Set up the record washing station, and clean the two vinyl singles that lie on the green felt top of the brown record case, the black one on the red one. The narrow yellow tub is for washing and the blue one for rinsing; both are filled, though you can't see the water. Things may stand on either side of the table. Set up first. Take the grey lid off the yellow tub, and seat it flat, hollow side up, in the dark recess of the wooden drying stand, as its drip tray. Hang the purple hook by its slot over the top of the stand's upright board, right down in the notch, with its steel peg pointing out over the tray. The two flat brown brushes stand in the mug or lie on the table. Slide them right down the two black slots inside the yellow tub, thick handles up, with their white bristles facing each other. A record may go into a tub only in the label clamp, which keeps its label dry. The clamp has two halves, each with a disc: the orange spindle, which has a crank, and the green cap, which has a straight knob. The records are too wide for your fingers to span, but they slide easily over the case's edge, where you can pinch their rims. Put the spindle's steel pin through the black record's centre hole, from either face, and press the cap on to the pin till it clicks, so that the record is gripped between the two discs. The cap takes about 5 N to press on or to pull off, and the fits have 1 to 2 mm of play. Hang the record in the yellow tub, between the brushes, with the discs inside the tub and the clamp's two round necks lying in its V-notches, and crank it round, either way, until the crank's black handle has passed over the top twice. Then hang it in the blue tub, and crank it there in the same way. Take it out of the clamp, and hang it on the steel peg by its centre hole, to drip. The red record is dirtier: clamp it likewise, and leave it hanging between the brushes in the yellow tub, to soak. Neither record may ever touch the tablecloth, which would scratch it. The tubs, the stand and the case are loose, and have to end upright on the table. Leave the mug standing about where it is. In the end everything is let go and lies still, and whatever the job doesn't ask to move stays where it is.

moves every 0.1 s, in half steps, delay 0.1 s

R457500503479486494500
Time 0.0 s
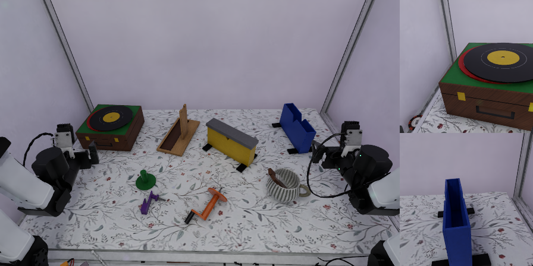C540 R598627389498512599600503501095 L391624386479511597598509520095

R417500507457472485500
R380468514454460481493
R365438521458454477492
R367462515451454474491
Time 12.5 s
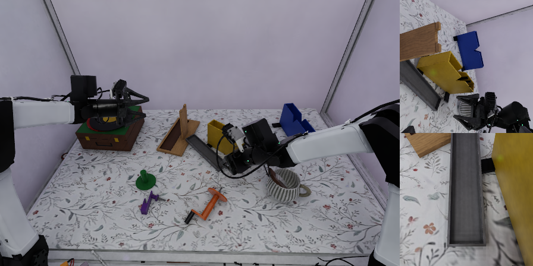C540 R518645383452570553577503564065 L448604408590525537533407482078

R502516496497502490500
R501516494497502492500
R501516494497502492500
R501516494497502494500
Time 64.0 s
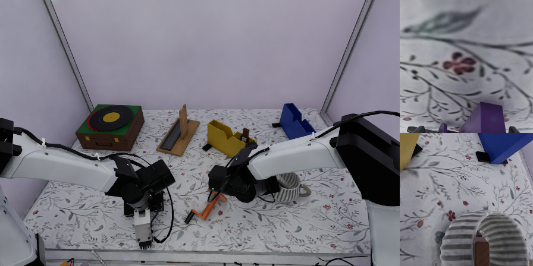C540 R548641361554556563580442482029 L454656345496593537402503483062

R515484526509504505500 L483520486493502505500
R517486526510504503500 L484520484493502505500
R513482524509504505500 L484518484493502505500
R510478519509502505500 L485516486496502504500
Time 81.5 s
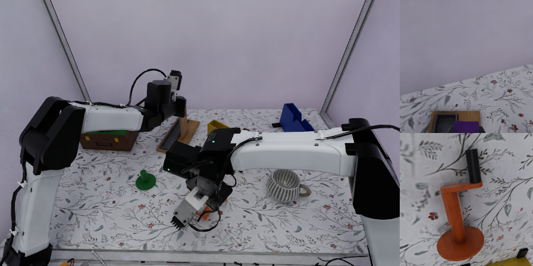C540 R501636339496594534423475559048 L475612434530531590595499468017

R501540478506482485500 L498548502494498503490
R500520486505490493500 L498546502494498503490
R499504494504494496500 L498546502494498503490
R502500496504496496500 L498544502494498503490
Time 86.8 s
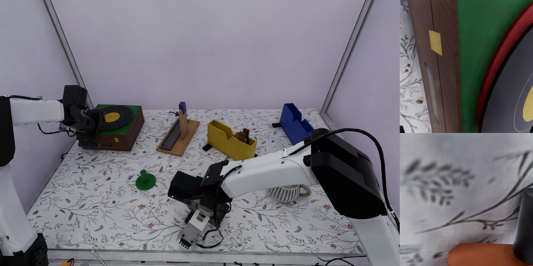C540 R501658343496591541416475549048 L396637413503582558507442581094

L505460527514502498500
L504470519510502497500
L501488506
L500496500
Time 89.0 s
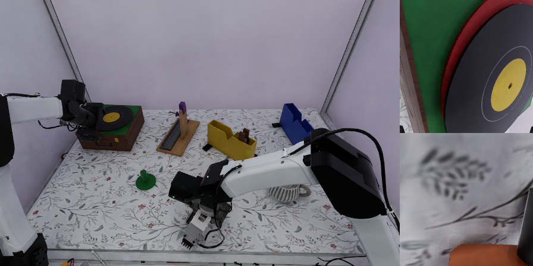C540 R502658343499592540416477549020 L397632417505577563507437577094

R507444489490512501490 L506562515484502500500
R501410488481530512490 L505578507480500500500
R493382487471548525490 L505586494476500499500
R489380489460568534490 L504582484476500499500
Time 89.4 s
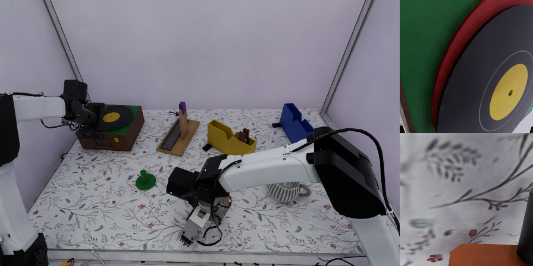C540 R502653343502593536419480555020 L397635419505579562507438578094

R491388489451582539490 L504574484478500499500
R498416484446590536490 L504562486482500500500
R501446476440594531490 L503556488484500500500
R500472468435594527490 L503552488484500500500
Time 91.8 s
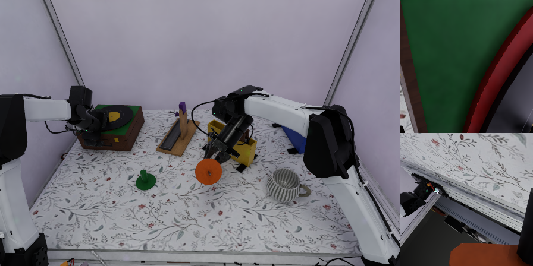C540 R496623355439556444578555470020 L397642419505582556507443582094

R486480498474512515490 L502520486492500499500
R484470496484506516490 L502520486492500499500
R485464494488504517490 L502520486492500499500
R487466492490502515490 L502520486492502499500
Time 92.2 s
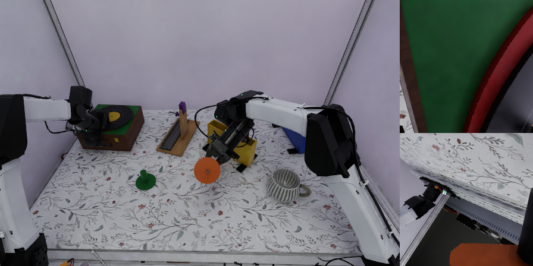C540 R496625357436551443576552461020 L397642419505582556507443582094

R489468493490502515490 L502520486492502499500
R491470493490502513490 L502520486492502499500
R493474493493500511490 L502520486492502499500
R495478493495500507490 L502520486492500499500
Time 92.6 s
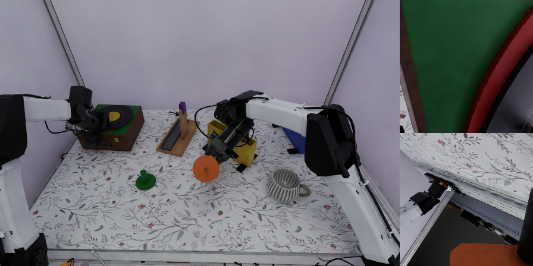C540 R494623357433547442574554459020 L397642419505582556507443582094

R498484496 L502520486492500499500
R500488498 L502520486492502499500
R502492500 L502520486492502499500
R502494500 L502520486492502499500
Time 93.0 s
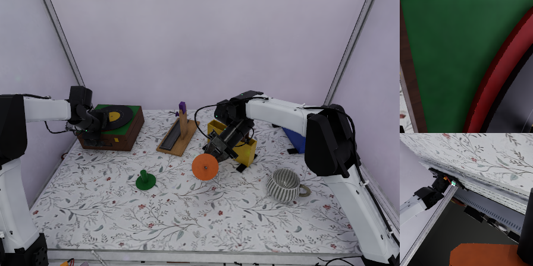C540 R494622356432544441572555457020 L397642419505582556507443582094

R500494500 L502520486492500499500
R500494500 L502520486492500499500
R500494500 L502520486492502499500
R502494500 L502520486492502499500
R502494500 L502520486492502499500
R502496500 L502520486492500499500
L502520486492500499500
L502520486492502499500
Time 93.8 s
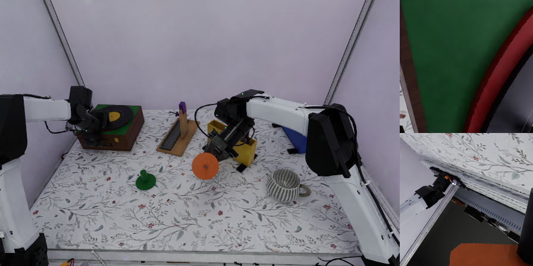C540 R494620356431544442572555458020 L397642419505582556507443582094

R500506500 L502520486492502499500
R500506502 L502520486492502499500
R500506502 L499520476492500499500
R500506502 L494520463490500499500
R500506500 L495520453490498499500
R500506502 L494518443488498501500
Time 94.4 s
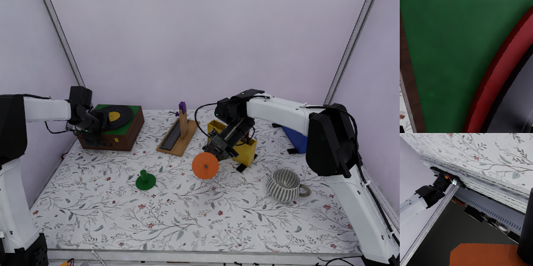C540 R494620356431544442571556458020 L397642419505582557507443582094

R500506502 L494516433486498500500
R500506502 L493516423482498500500
R500506500 L491514420482498500500
R500506500 L491514418482498500500
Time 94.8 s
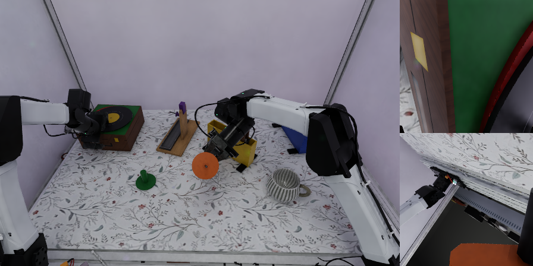C540 R494620356431544442571556458020 L397642416505581558506442581095

R500506502 L490516430482498500500
R502504502 L490516443482498500500
R500504502 L491516453484498500500
R500504500 L491514455484498500500
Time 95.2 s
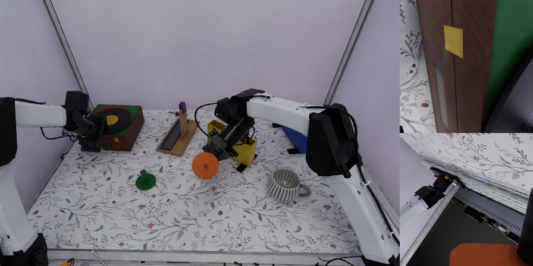C540 R494620356432544442572556458020 L397642412505582557506443582095

R500506498 L491496459490498501500
R500506500 L490474465496498500500
R500506500 L493456471502500500500
R500506500 L494438485508500501500
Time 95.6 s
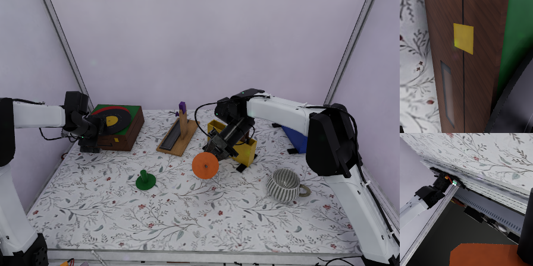C540 R494620356432544442572556458020 L397642410505583555506444583095

R500506500 L494440497512500501500
R500506500 L493444505514500500500
R500506500 L494444513518500500500
R500506500 L494444515518500500500
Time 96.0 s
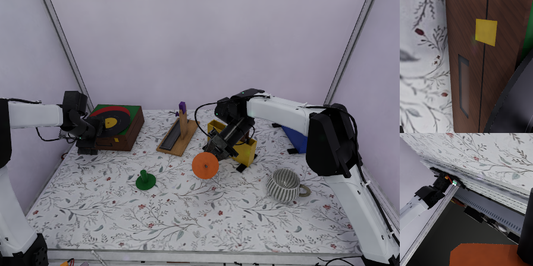C540 R494620356432544442572556458020 L397642406505585552506448585095

R500504500 L494444515518500500500
R500504498 L494444515518500500500
R500504500 L494446517520500500500
L495450524520500500500
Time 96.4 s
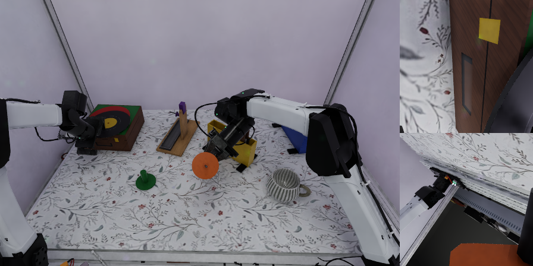C540 R494620356432544442572556458020 L397640405505585552506448585095

L495462524518500500500
L499478522512502499500
L500490520508502501500
L502494514
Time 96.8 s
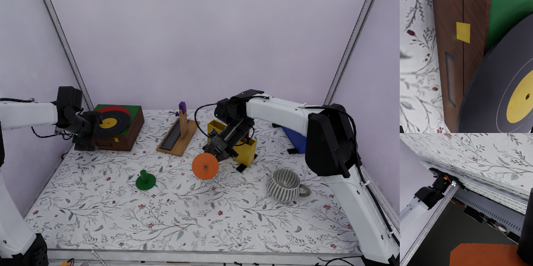C540 R494621356432544442572555458020 L396635407505582557505443582095

L501496510
L501498508
L501500506
L502500504
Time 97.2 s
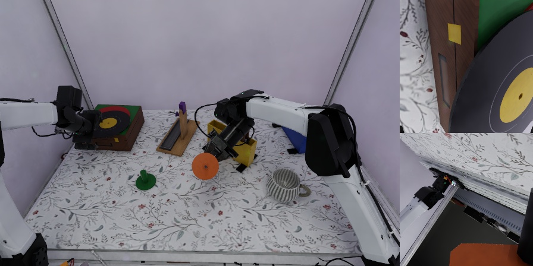C540 R494621356432544442572555458020 L396635408505581558506441581095

L502500504
L502500504
L502500504
hold
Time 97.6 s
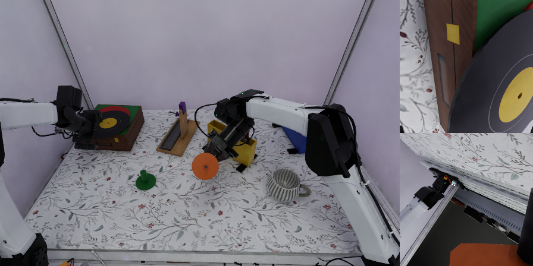C540 R494621356432544442572555458020 L396634408505581559506441581095

L502504502
L500508498
L500508498
L500506496
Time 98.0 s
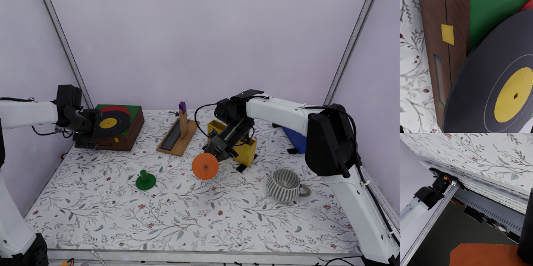C540 R494621356432544442572555458020 L396634409505581559506441581095

L500504498
L500502498
hold
L502488500522500499494
L502474500545500497494
L501470490559502495490
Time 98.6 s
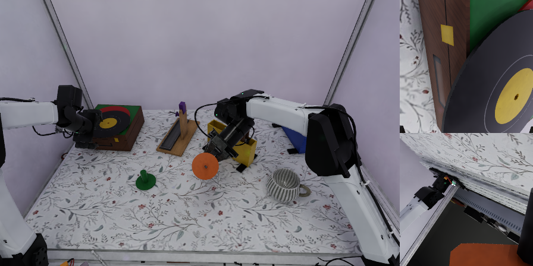C540 R494621356432544442572555458020 L396635409505580560506439579091

L502452484567502494494
L499426494575500494491
L498418498579500495494
L497426492579500493490
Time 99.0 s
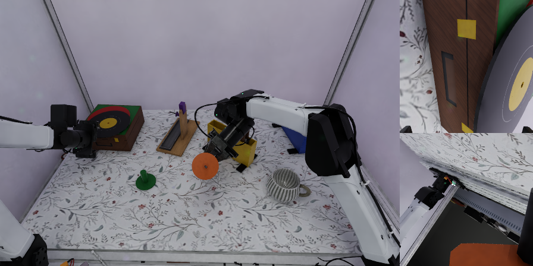C540 R494621356432544442572555458020 L397637403507565576506424564080

L497432488577500493494
L495438493575500492490
L496436502573500492493
L496456516565500491488
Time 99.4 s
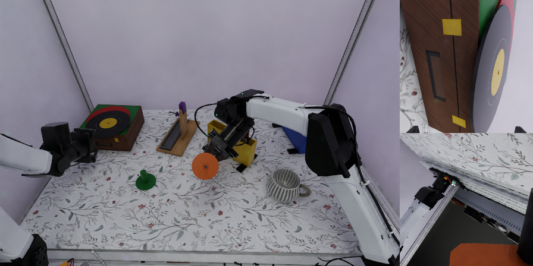C540 R494621356432544442572555458020 L396634401508541591506409541069

L494482517553500492492
L499490522541500493494
L503482525535502492500
L505466531529502493500
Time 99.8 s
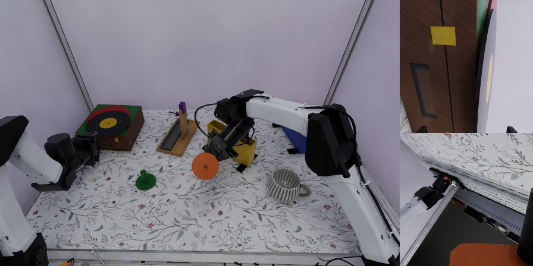C540 R494621356432544442572555458020 L396638405508525596504403525059

L506458539525502495500
L504454533521502494500
L504460521517500496500
L504472504511500495500
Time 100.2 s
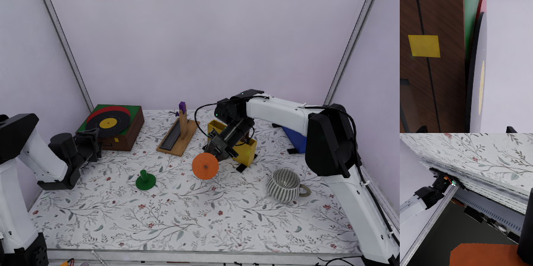C540 R494621356432544442572555458020 L395637409508518598503402518059

L504480500509500495500
L502480500509500495500
L502480500509500495500
L502482500508500497500
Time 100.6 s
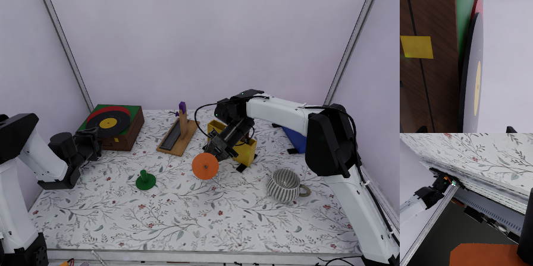C540 R494621356432544442572555458020 L395636410508517598502401517059

L502486500506500497500
L502492498
hold
hold
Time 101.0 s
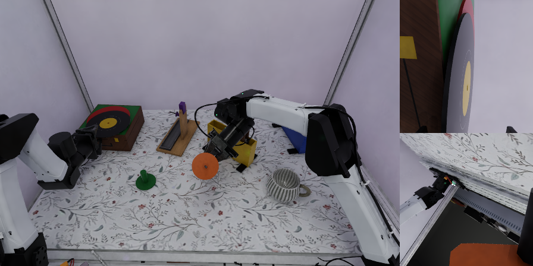C540 R494621356432544442572555458020 L395634410508513599501401513059

L502504498
L502506498
L502506498
L500506498
L500506498
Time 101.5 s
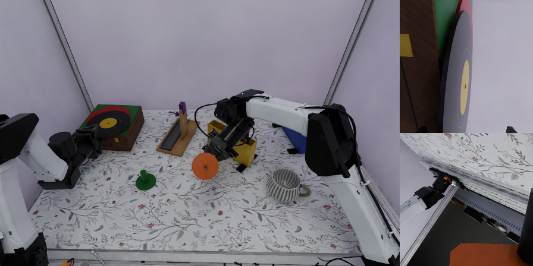C540 R494621356432544442572555458020 L396633410509513599501401513059

L498504498
L498504498
L498504498
L498504498498500502471
L498504498498500502471
L498506498498500502481
L498504498
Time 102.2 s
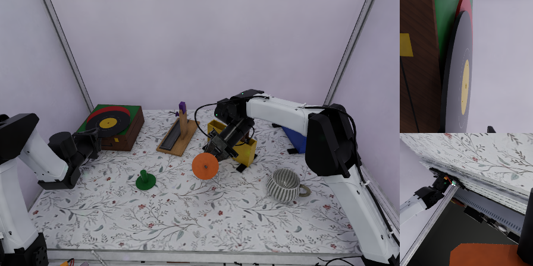C540 R494621356432544442572555458020 L396633410509513599501401513030

L498504498
hold
hold
hold
L500496498500500500485
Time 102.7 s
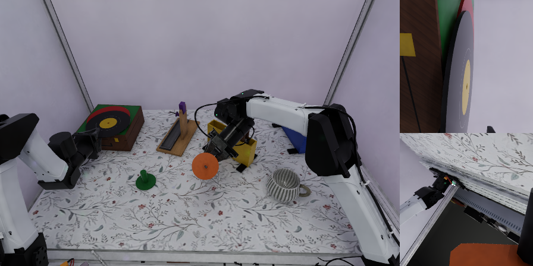C540 R494621356432544442572555458020 L396634410509513599501401513030

L500492498500500500485
L502484500500500500475
L500476500502500500484
L500478500500500500493
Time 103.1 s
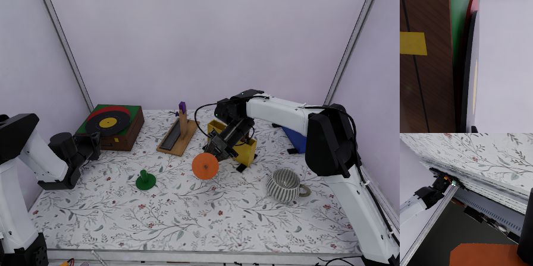C540 R494621356432544442572555458020 L396634410509514599501401514005

L500504498492500499500
L499486492492502501500
L500458484494502501500
L518434470496510504498
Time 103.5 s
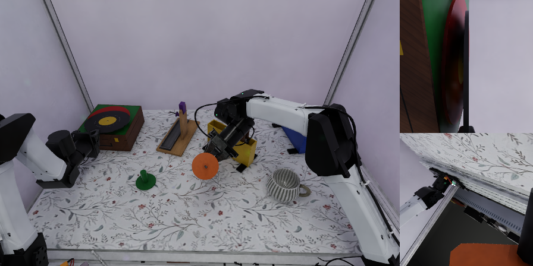C540 R494621356432544442572555458020 L396631410509514599501401514003

L537414460501520506498
L560396450511530511497
L575390442517538514498
L588392434516544516498
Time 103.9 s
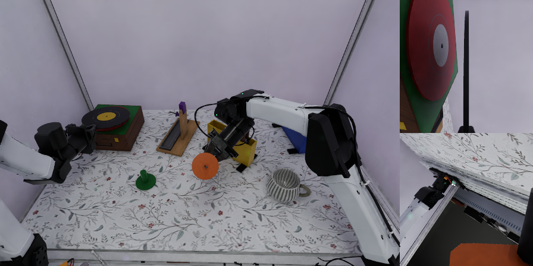C540 R494621356432544442572555458020 L399619404515514598505401514003

L597392430518548518498
L597390429518550520498
L597390427520550520497
L597392425520550520497
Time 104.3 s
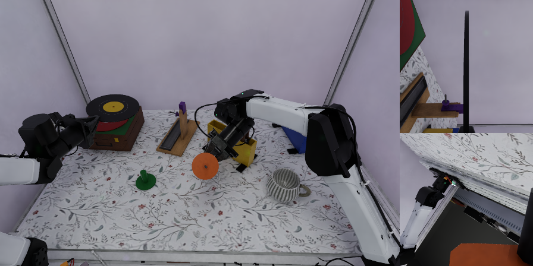C540 R494621356432544442572555458020 L412603394535507593515401502003

L601384427522552521497
L601382427526552521497
L601380427530552522497
L593400426530548520497
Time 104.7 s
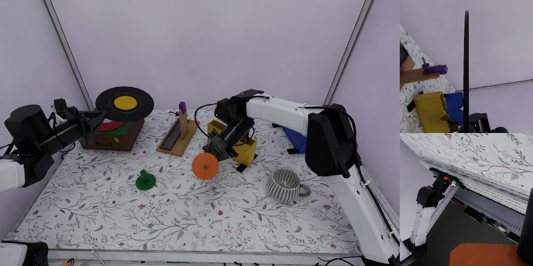C540 R494621356432544442572555458020 L426590383556505583523403490003

L587418429528546517497
L569434443524538515498
L569440443527536513498
L569440439529538513498
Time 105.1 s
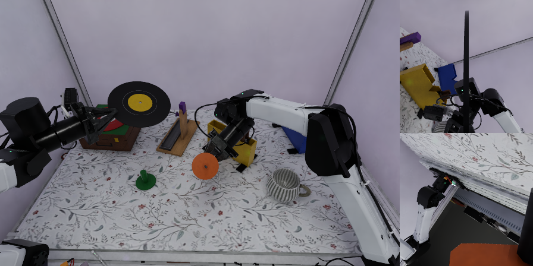C540 R494621356432544442572555458020 L438584374572504569527406477003

L563440445529532511498
L563444441531534510497
L565450441533536510497
L558456446531532508497
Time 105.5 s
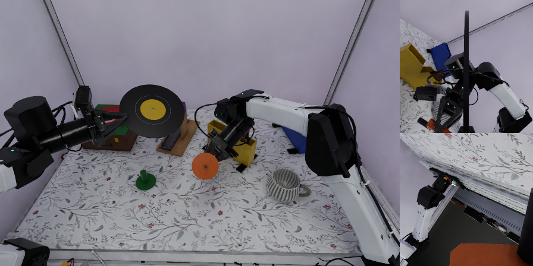C540 R494621356432544442572555458020 L448583367582505557528410467003

L561468445531534508497
L561478445531534508498
L558484450527530507497
L560498449527532509497
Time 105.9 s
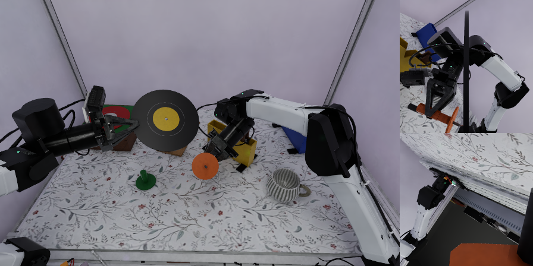C540 R494621356432544442572555458020 L458582358590505542526415454003

L562512451525532509497
L562520453523532509497
L564528449521534508497
L564528447521534508497
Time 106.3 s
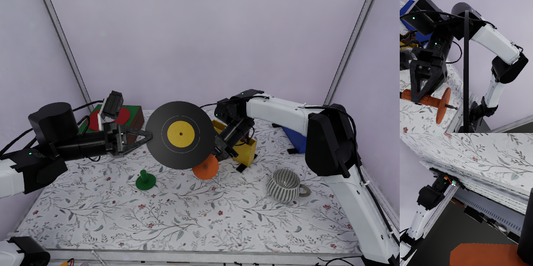C540 R494621356432544442572555458020 L467586351596509528523420444003

L551516458522528504497
L549512459520528504497
L546508463518526502497
L538502470516520500497
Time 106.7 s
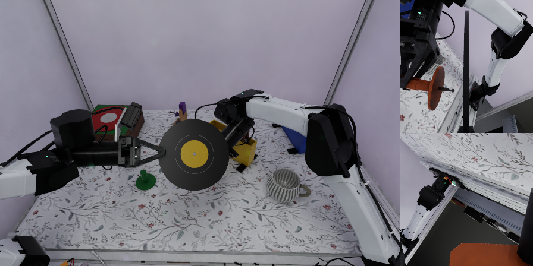C540 R494621356432544442572555458020 L475593344598514514520424438003

L535498474516520498497
L531490477517518496497
L524484485515514496497
L523486493515514494497
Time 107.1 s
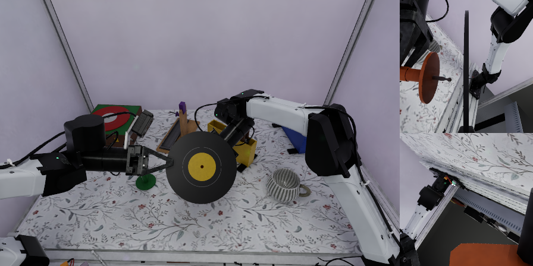C540 R494621356432544442572555458020 L479598340598518507518427435003

L518484502517512492497
L518482504515510490497
L513480508513508489497
L509476511513506489497
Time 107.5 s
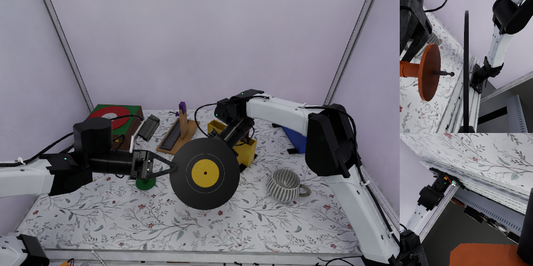C540 R494621356432544442572555458020 L481601340598519503517428433003

L505478513511506489497
L505482513509504491497
L504484517509504491497
L505482513509504491497
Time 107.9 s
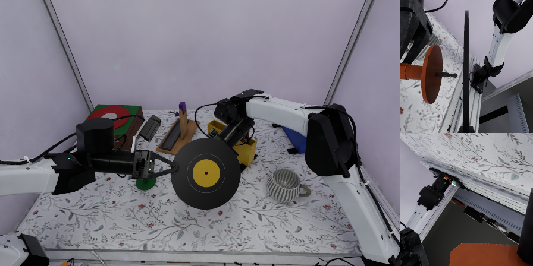C540 R494621356432544442572555458020 L482602341598519503516428432003

L505480509509504491497
L504476504509504491498
L504474502509504491497
L504474502509504491497
